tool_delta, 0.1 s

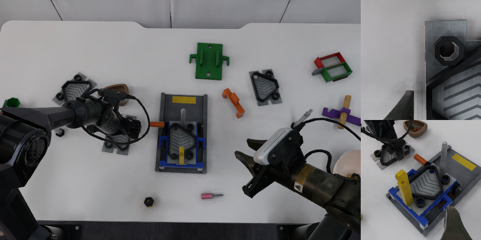R 143 606 181, -59 58 56, 72 6 69, 33. L -188 830 311, 2 99 16, 99 0 -15, 99. Camera 858, 0 92 38, 100 0 0

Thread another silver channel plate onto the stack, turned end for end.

R498500502500499500499 L501501509500501500499
